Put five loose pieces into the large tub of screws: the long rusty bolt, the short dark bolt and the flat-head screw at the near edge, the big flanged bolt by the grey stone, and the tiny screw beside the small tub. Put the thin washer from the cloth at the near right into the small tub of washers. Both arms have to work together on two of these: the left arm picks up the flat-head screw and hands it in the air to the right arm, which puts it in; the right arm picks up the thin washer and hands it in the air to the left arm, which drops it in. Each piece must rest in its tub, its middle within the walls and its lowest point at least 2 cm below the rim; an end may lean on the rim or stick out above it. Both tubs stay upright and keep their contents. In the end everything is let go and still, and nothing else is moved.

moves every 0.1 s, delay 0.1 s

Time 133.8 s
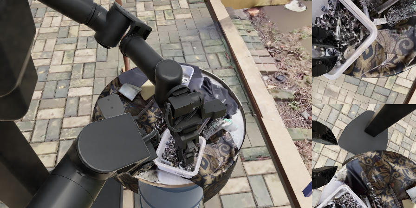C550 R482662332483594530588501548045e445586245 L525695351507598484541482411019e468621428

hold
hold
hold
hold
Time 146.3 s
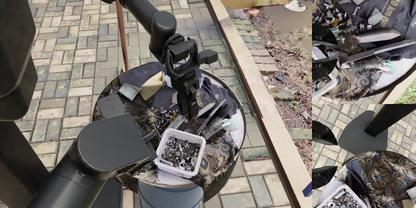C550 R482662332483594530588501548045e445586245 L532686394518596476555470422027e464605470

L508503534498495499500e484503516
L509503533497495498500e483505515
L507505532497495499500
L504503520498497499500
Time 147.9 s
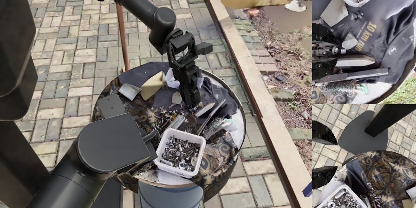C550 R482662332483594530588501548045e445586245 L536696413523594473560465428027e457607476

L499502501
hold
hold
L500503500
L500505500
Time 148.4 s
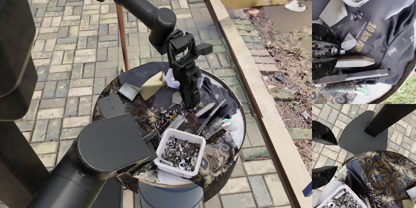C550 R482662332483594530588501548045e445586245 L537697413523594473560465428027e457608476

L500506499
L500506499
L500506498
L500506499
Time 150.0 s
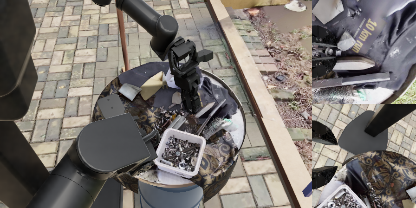C550 R482662332483594530588501548045e445586245 L538703412522594474561466428022e459610472

L499501500500500500479
L499501500500500500479
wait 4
L500500500
hold
hold
hold
L500486500501501500490
L500471500502503501490
L503456488501504500490
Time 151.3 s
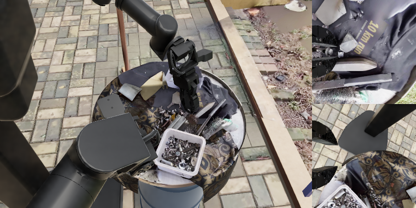C550 R482662332483594530588501548045e445586245 L536701412520595475560468427022e459609473

L504449477501505499490
L500466467501506500490
L500482463501505500490e511507482
L496491461502504500490e510511479
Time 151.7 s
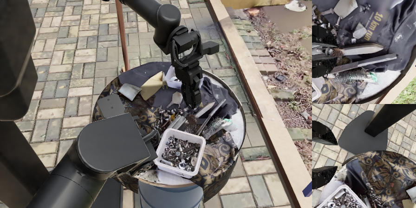C550 R482662332483594530588501548045e445586245 L535687403517596477555472422022e462606472

L499494475
L499494476500503500490
L498495471501503501490
L496494461501504500490
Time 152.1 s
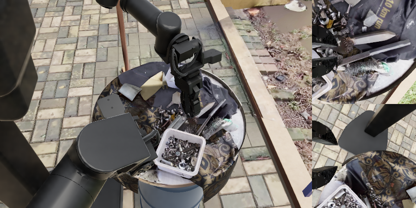C550 R482662332483594530588501548045e445586245 L533686392514597479552474419022e465609465

L499496477
L499496478501502500490
L498495471501502500490
L496494461501504500490
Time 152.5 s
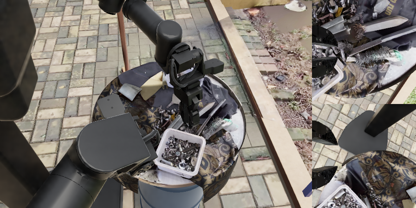C550 R482662332483594530588501548045e445586245 L531686381512597480550476417022e468610458

L499496479
L500496478501502500490
L499496472502502500490
L496495465501503500490
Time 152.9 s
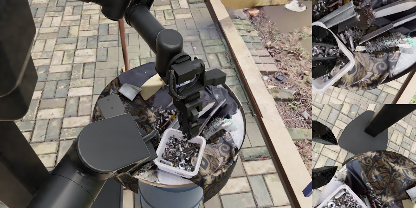C550 R482662332483594530588501548045e445586245 L529685370510598482547479414022e472611450

L499496478
L502504487501502500490
L502509490
L501509491501502500490
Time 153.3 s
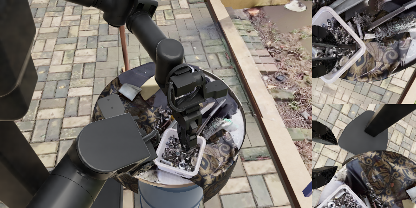C550 R482662332483594530588501548045e445586245 L527687361509598483544481412022e474611442

L501508493e505494490
L501506493500501500490e505493492
L503503496
L503502496501501499490
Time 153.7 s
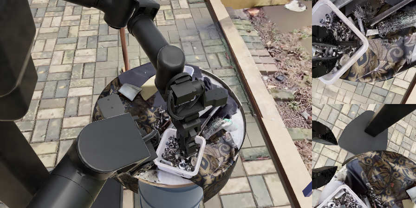C550 R482662332483594530588501548045e445586245 L526691358507598483542482411022e475610438

L503502496
L503501495
L503501496500501500490
L502500497
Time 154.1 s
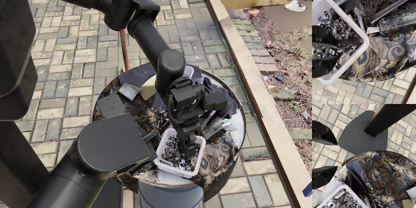C550 R482662332483594530588501548045e445586245 L526693357507599484541483410022e475610436

L503499498500500500514
L503499498499500499510
L503498499499500499508
L502498500e503495501
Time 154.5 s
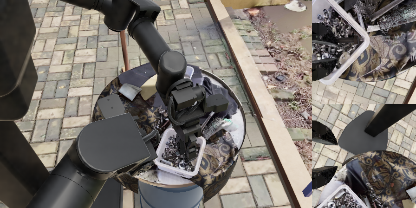C550 R482662332483594530588501548045e445586245 L526693356507599484541483410029e475610435

L502498499e503495500
L504497500
L503497500
L502497499
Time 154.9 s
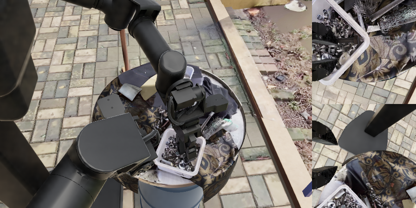C550 R482662332483594530588501548045e445586245 L526694356507599484540483410030e476609435

L502498499
hold
hold
hold
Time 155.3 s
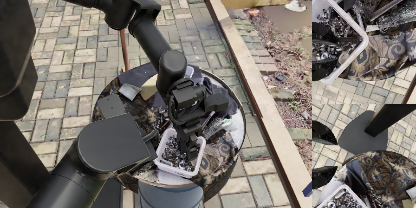C550 R482662332483594530588501548045e445586245 L527693356507598484541482410030e476609436

hold
L497487504501501500500
L494474508503501501500
L488476516503502501484
L481486522503503501484
L478494525504503501487
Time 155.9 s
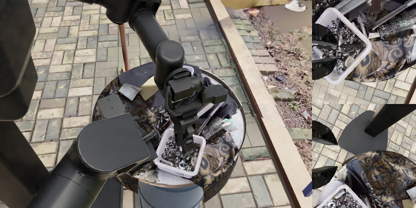C550 R482662332483594530588501548045e445586245 L523685361506599488539487409023e476606441

L476497524503503501495
L475500526503502501500e496492527
L474503527504502501500e495490527
L475501527504503501500
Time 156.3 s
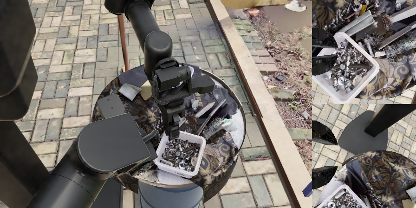C550 R482662332483594530588501548045e445586245 L513684372504600493536492407015e474605452

L475501527503503501500
L475501528503502501500
L473502527503502501500e493489523
L473503527503503501500e493486522
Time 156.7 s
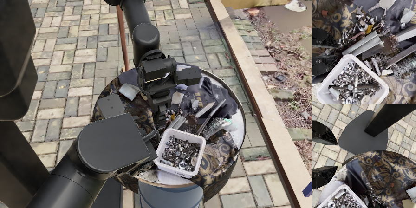C550 R482662332483594530588501548045e445586245 L503685383502600497533496406015e470603462

L475501528504503501500
L475501527504502501500
L474501527504502501500
L474501527503502502500
